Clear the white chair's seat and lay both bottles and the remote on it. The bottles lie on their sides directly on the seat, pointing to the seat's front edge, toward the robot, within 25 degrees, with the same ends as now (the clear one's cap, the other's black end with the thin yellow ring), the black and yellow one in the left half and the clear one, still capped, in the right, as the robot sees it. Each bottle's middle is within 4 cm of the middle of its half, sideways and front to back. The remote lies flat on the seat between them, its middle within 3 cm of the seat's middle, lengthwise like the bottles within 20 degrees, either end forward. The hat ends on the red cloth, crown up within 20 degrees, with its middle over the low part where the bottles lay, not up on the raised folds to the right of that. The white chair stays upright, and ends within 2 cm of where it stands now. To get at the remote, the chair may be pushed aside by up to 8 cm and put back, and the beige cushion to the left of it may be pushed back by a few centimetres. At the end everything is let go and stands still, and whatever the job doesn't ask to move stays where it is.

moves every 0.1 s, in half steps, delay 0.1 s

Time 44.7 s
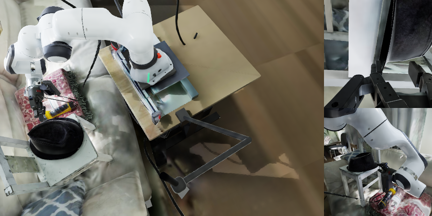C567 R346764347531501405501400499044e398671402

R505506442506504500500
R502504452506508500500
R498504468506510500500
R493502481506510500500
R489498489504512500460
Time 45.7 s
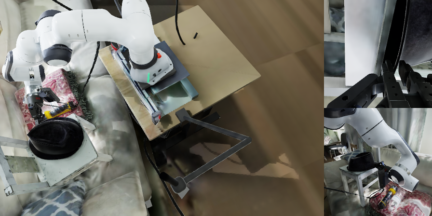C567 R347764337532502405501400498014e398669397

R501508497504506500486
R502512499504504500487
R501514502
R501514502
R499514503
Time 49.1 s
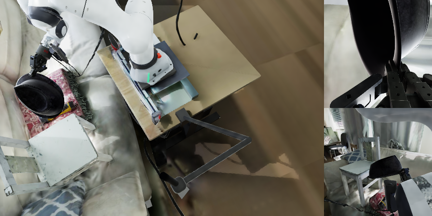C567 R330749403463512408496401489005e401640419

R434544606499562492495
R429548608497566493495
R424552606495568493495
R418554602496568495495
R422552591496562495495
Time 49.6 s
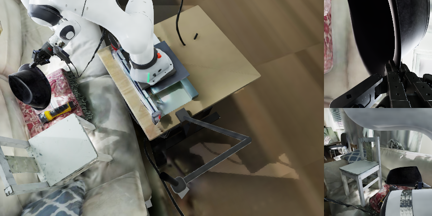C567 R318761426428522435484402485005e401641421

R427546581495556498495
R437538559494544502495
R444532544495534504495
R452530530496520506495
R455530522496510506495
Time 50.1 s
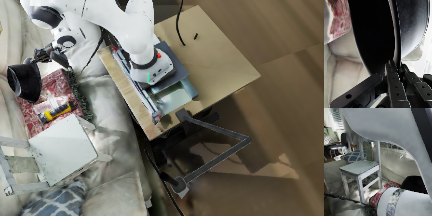C567 R311772440411530464473404488005e400644421

R462546517497504503495
R465562516498500501495
R472572511497498499495
R482588509498498494495
R490594506499498492514
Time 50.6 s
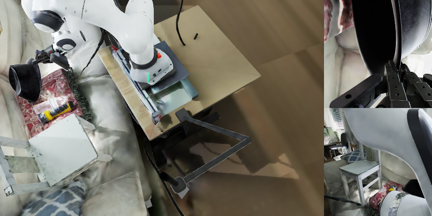C567 R310778444411532469470405488006e399649421

R496594501499496492500
R499590498501494491510
R493566494497494497500
R487546494497494499509
R483534496496494500510
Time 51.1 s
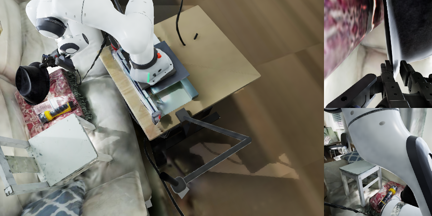C567 R315793446414542471461409485019e399657421

R478520494494494502522
R473510491493494505514
R470504490494494507513
R470500488492494507505
R470500488492494507500
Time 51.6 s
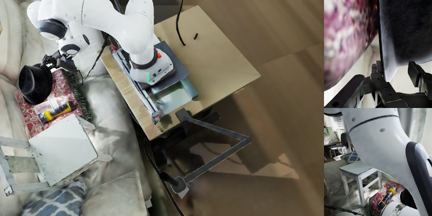C567 R316796447415545472458410484042e399660421

R470500488492494507500
R472498490492494507500
R477496490494494507500
R484494491494494507500
R493494494495496504500
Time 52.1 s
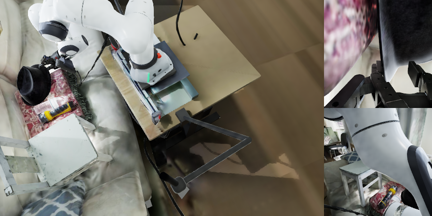C567 R313797446414542470460409485042e399662421

R499494498
R503494503
R503494503
R503496503
R503496501
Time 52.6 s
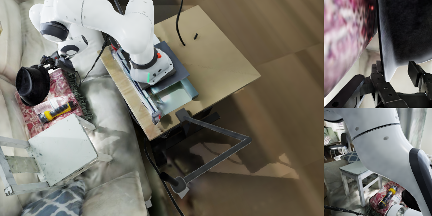C567 R312797446414541468462409486042e399663422

R502496499
R501496497
R501496497
R501496497
R501496497
R501496497
R501496497
R501496497
R501496497
R521492504
R539490512
R555478515
R566468519
R561434508
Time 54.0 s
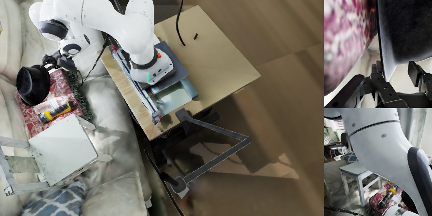C567 R317796446414541468461409488042e399660422

R554406496
R544390480
R538384470
R533400465506496498495
R532420466507492495495
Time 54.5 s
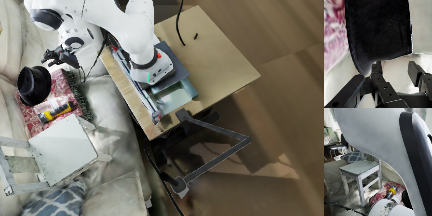C567 R324781445414540468462408489042e400645421

R532428461509482486480
R533430459510476477483
R531432458510472470471
R523432456511474468481
R516444465510478472483
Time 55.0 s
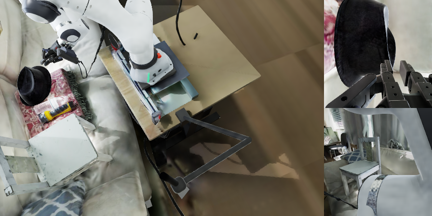C567 R330768435424548457455413480013e404630415

R514458475508484477492
R510478492507492484494
R507492506506498489500
R502502516506502493500
R498506518507502495500
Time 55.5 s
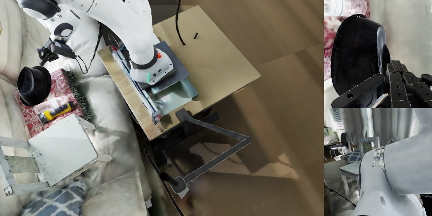C567 R332761429434556451449418474000e408621410

R496504517507502495500
R494504517505502496500
R493502514
R491500510
R491500506
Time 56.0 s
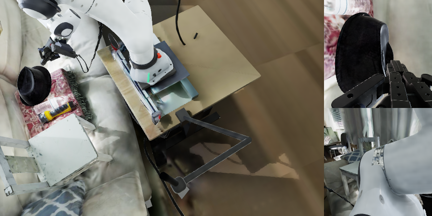C567 R333762430434558452447419473000e408620409

R493500503
R496502500
hold
hold
hold
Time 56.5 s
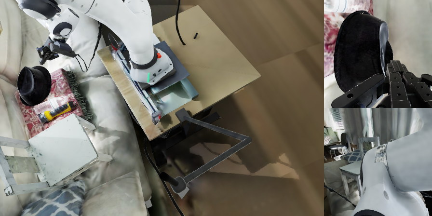C567 R332761431434559453447419473000e408620409

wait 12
R499500498e500500500
R501502493499498498500e499500498
R507504486499496496500e501500497
R514508475497494493500e500500496
R521512466496492489500e500498494
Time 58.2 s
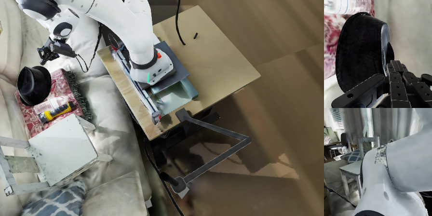C567 R333762430436559452447420473000e408621409

R530516456493490483500e501498491
R538520448492488480500e501498491
R546522443490486476500e502496488
R555524437492486473500e504494488
R564526434493484471500e503494486
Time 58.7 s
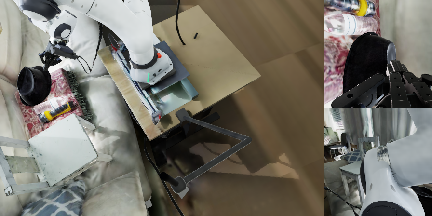C567 R338765421446563444441424472000e407621408

R573526430493482466500e504492483
R583524426492480464500e505490481
R589522426493480462500e507488480
R596520427496478458500e507486480
R604518431497478456500e509484479
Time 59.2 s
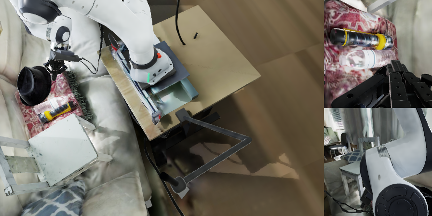C567 R351771408469569434430437467000e407621405

R609514433501476454500e511484478
R615510437503474454500e513482478
R619506442508474454500e513480478
R621502447509472453500e515476477
R622498456514472454500e516474476
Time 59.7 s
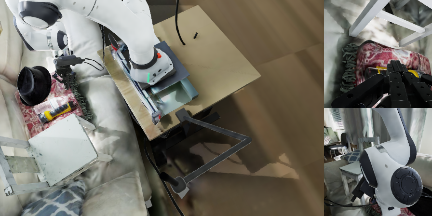C567 R371776396504573432421460453000e407621401

R623492464518470454500e519472477
R621488473522468457500e519470477
R619484481524468458500e521470477
R614482489528466461500e522470474
R611482499533464465500e522470474
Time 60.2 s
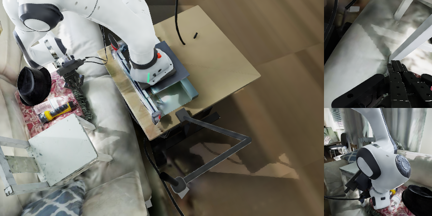C567 R392778391540574446427491432000e408621396

R604480506535462469500e522470474
R595478512539462474500e525470475
R585478518541462477500e525470475
R573476522541460484500e525470475
R564476526541458488500e525470475
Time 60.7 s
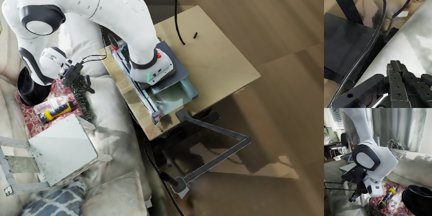C567 R408778394565573479449522417000e410619391

R553476526541456495500e526470474
R543476526541456501500e527470476
R530478522539456506500e527470476
R521478520537456511500e527470476
R512478515532454515500e527470476
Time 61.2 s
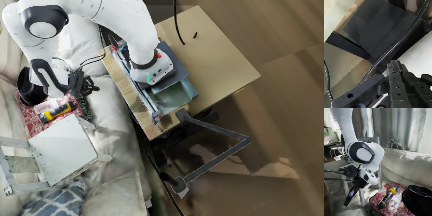C567 R413777399567572520475546415000e412618386

R503480507529454519500e530470477
R497480499524454523500e530470477
R492482490521454526500e530470477
R489482483516454530500e530470479
R488482475513456532500e530470479
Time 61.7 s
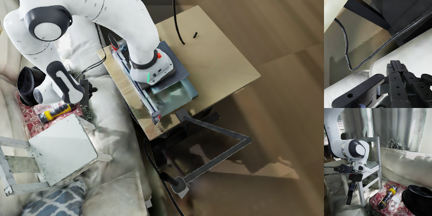C567 R408778398544574551494559420000e415616381

R487482467506456532500e531470481
R487482458502456532500e531470481
R488484449497458531500e532470483
R493484440493458531500e532470483
R498484436488460530500e533470485
